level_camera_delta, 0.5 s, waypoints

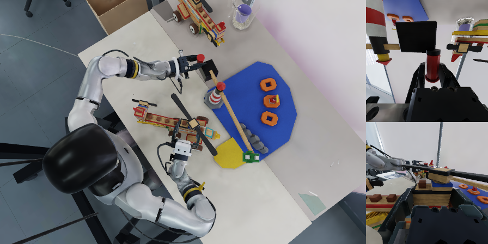R 18 732 129, 24 -2 97, 97 0 -24, 63. L 67 736 374, 95 16 29, -30 4 95, 23. Camera 900, 0 98 19, 100 0 0

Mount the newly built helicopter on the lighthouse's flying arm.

R501494501504499500467 L502487502504501497477
